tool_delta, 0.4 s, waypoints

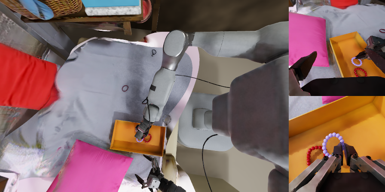R -48 863 -115, -32 81 -49, -83 1 55, 9. L -29 678 -232, -73 59 35, 41 -3 91, 100. Camera 915, 0 98 21, 100 0 0

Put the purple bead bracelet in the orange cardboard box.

R481502522499499500522
